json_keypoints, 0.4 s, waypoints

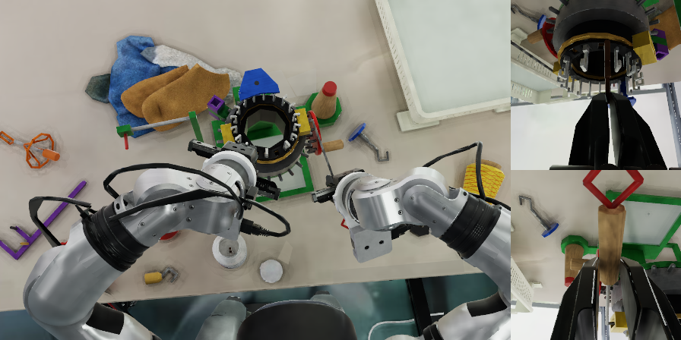R 259 -88 187, 33 11 -94, -30 95 0, 14. L 296 42 267, 57 -23 -79, 34 94 -2, 3. Camera 90 39 927, 26 -1 -96, -4 -100 0
{"right": {"points": [219.2, -100.7, 299.3, 264.4, -103.9, 186.9, 254.2, -71.7, 186.9]}, "left": {"points": [227.9, 69.0, 361.7, 300.3, 52.2, 266.8, 292.5, 30.9, 267.4]}}

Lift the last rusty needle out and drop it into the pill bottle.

{"right": {"points": [218.9, -101.0, 298.1, 260.7, -98.2, 185.2, 254.5, -79.1, 185.2]}, "left": {"points": [186.4, 109.6, 302.8, 228.7, 81.0, 193.7, 219.9, 63.3, 196.8]}}
